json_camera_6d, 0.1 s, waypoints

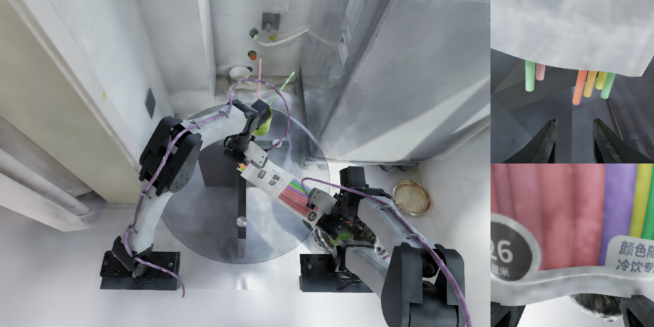R 254 173 857, -13 37 92, 60 -71 37, 71. L -26 -22 933, -10 41 91, -42 81 -41, 25. Camera 859, 2 -45 -89
{"right": {"position": [0.254, 0.173, 0.857], "rotation": [-0.792, -0.596, 0.129, 0.597, -0.714, 0.365], "gripper": 0.071}, "left": {"position": [-0.026, -0.022, 0.933], "rotation": [0.903, 0.419, -0.090, -0.417, 0.809, -0.415], "gripper": 0.025}}

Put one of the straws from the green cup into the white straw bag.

{"right": {"position": [0.254, 0.173, 0.857], "rotation": [-0.786, -0.605, 0.128, 0.605, -0.711, 0.359], "gripper": 0.069}, "left": {"position": [-0.011, -0.095, 0.893], "rotation": [0.976, -0.002, -0.216, -0.071, 0.942, -0.329], "gripper": 0.026}}
